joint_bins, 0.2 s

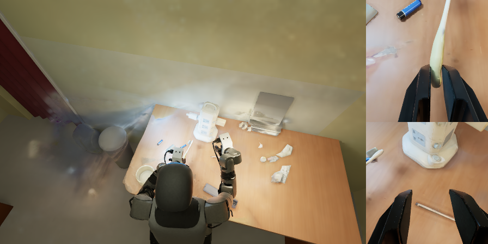R joints -43 -24 -9 -18 -39 85 76, 348 -191 152, 68 28 -68, 37 -93 -1, 38. L joints -35 14 -24 -12 -75 56 62, 304 -5 50, 62 -30 -73, -21 -95 22, 11. Camera -128 -25 1074, 56 3 -83, 5 -100 0

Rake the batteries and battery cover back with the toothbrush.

128 128 128 128 128 128 128 121 119 136 113 131 139 136 115 0
